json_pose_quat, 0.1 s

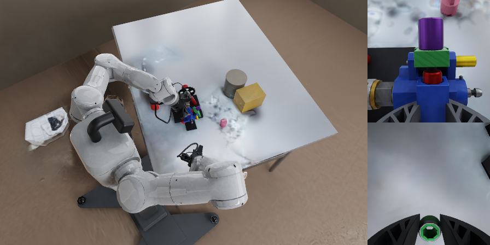R 306 -107 69, 21 54 -82, 75 44 48, 21. L 410 91 139, 42 -17 -89, -39 -92 -1, 25. Camera -6 -449 1199, 30 41 -86, 81 -59 0
{"right": {"position": [0.306, -0.107, 0.069], "rotation": [0.031, -0.433, -0.849, -0.301], "gripper": 0.021}, "left": {"position": [0.410, 0.091, 0.139], "rotation": [0.043, 0.953, -0.193, 0.229], "gripper": 0.025}}

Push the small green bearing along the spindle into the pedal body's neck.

{"right": {"position": [0.313, -0.096, 0.072], "rotation": [0.037, -0.427, -0.836, -0.344], "gripper": 0.000}, "left": {"rotation": [0.043, 0.953, -0.194, 0.228], "gripper": 0.000}}
